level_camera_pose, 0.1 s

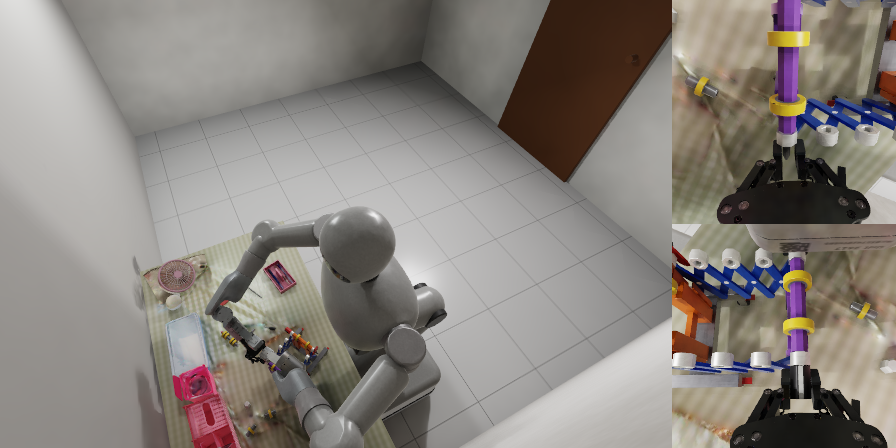R -286 1473 475, 55 72 -41, -61 1 -79, 18. L -164 1467 383, -8 99 7, 59 -1 81, 12. Camera 1615, 0 79 61, 100 0 0
R428868369555572459439501421018 L459867346492599507559499581012

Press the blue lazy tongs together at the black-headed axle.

R428868368555572458439501421000 L459867345492599507559499581012
